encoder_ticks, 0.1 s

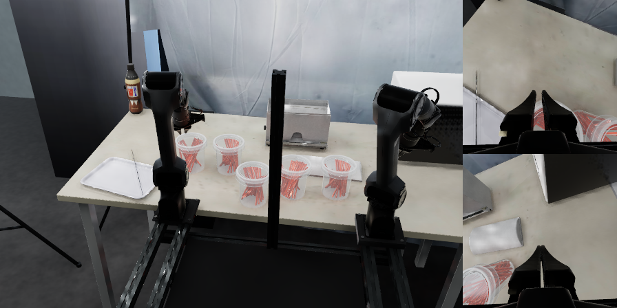R joints -32 76 -38 29 40 -38, 262 -385 146, 48 5 -88, -20 -97 -17, 0. L joints 6 85 -42 10 22 -20, 336 355 124, 53 13 -84, 32 -95 5, 12. Camera -966 -34 836, 85 14 -52, 16 -99 0
1680,2908,1613,2380,2500,1616,0,2115,3020,1572,2163,2294,1816,12

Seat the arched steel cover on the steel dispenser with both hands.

1690,2944,1603,2435,2499,1546,0,2045,3043,1511,2180,2295,1754,12
